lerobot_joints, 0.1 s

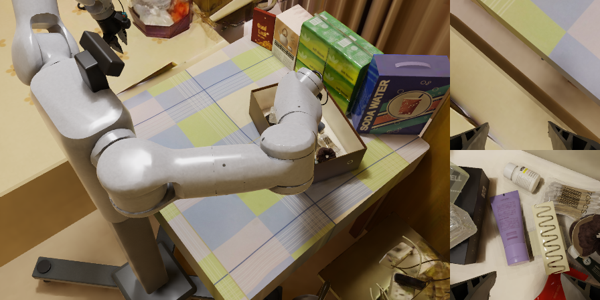R joints 2 -58 -25 -76 140 34 -38, 563 -127 151, 35 8 -93, 12 -99 -4, 41. L joints 116 47 -50 -104 -76 -7 -25, 283 485 172, 21 -7 -98, -76 -65 -12, 39. Camera -116 -616 1174, 35 45 -82, 80 -60 0
{"right_j1.pos": 2.2, "right_j2.pos": -58.3, "right_j3.pos": -25.4, "right_j4.pos": -76.2, "right_j5.pos": 139.8, "right_j6.pos": 33.8, "right_j7.pos": -38.0, "right_grip.pos": 50, "left_j1.pos": 115.7, "left_j2.pos": 47.3, "left_j3.pos": -50.5, "left_j4.pos": -103.5, "left_j5.pos": -76.3, "left_j6.pos": -7.3, "left_j7.pos": -24.5, "left_grip.pos": 47}

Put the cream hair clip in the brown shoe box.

{"right_j1.pos": 7.6, "right_j2.pos": -55.5, "right_j3.pos": -21.2, "right_j4.pos": -83.6, "right_j5.pos": 151.6, "right_j6.pos": 32.4, "right_j7.pos": -51.6, "right_grip.pos": 51, "left_j1.pos": 115.7, "left_j2.pos": 47.3, "left_j3.pos": -50.5, "left_j4.pos": -103.5, "left_j5.pos": -76.3, "left_j6.pos": -7.3, "left_j7.pos": -24.5, "left_grip.pos": 48}
